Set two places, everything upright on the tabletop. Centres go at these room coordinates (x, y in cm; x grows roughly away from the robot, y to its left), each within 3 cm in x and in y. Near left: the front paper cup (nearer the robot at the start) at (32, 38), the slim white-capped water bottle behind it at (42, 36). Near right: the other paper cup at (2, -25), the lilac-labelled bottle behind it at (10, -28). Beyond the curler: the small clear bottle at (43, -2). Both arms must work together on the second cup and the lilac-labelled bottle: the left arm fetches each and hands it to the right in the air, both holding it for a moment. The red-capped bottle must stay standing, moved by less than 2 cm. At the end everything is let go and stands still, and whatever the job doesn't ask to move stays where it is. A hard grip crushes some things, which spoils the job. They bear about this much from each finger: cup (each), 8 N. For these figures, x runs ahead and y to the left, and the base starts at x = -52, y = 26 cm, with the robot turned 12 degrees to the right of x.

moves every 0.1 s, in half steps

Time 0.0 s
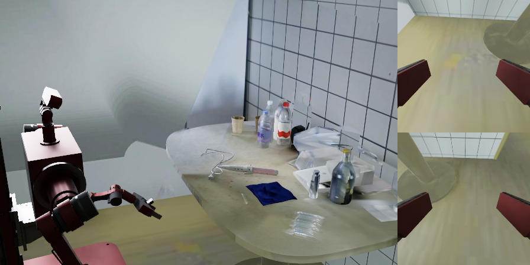C520 R544801604568566530541500409092e425765545 L442811791569566531542499409092e317768740 E500526

R488482497500498496500 L492480499503502497500
R473468496503498493500 L484456501505502494500
R451442491507494490500 L471424500508504488500
R434420485508492486500 L461398498507506484500
R428410480510492483500 L455388497506508481500
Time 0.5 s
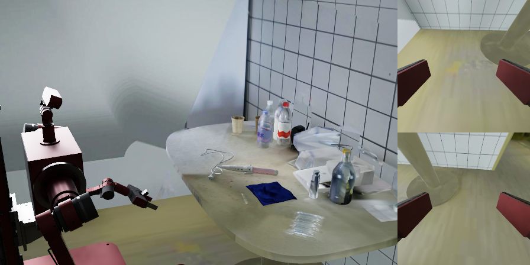C520 R534784602574557537545499411092e415766536 L436792790576557531538500408092e307767741 E500526

R425406481511492481500 L455382497506510481500
R423404480510492483500 L453380496506508481500
R423404480512490483500 L453380496507508479500
R428408480512490483500 L455384497506508481500
R430410479512492483500 L458388496506508481500
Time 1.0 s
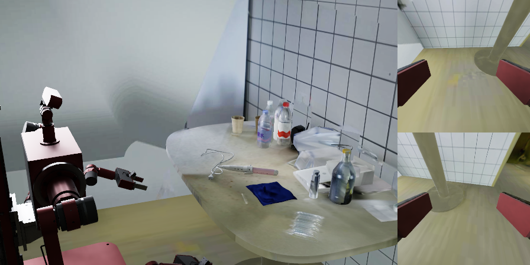C520 R515758597578539548553498415092e401763520 L425761788587540527530499405092e291763748 E500526

R447434487509494489500 L469414497505506485500
R463456490505496494500 L477442498502504490500
R480480495 L487470500
R494498499 L495490502
hold
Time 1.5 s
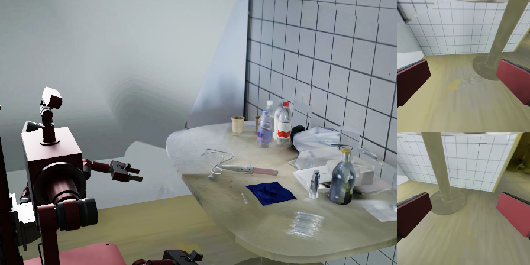C520 R508750595579534551555498417092e396760513 L421751787590534526528500404092e286759751 E500526

L499496502
L499496502
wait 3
R500486500e496486500 L500486500e498486504
R500472500e496472500 L500472500e498472504
R500464500e496464498 L500464500e501464503
R498464499e498464499 L500464500e502464501
R498464499e496464498 L500464500e502464501
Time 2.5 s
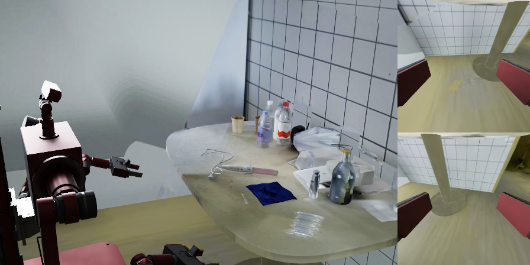C520 R508744595579534551555499416092e395755513 L421745788590535526528499404092e285754751 E500526

R500464500e498464499 L500464500e502464501
R500464500e498464499 L500464500e502464501
R499464502e498464499 L500462500e502464501
R500464500e498464499 L500464500e502464501
R500464500e498464499 L500464500e502464501
